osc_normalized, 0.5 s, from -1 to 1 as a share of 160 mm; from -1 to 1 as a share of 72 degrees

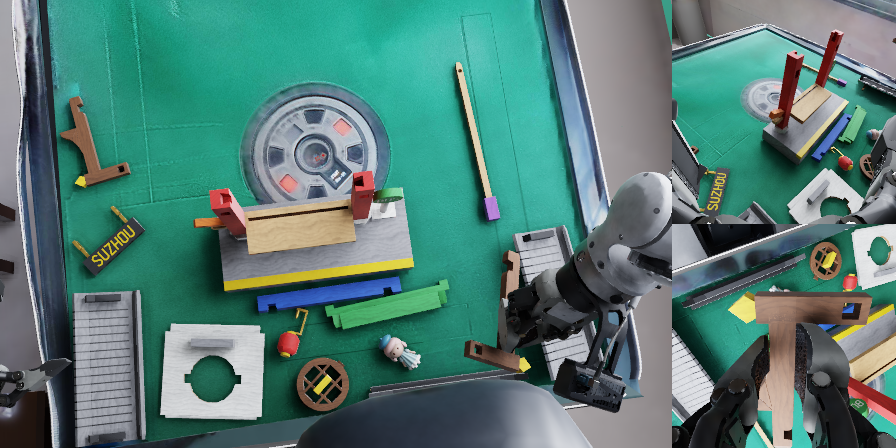R 208 -173 272, -36 51 -78, 36 85 38, 18. L 301 358 331, 61 -79 -3, -78 -61 16, 120. Camera 216 33 1147, 17 -2 -98, -13 -99 0

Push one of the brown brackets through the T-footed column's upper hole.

[0.003, 0.065, 0.439, 0.470, -0.009, -0.098, 1.00, 0.000, 0.000, 0.000, 0.000, 0.000, 0.000, -1.00]
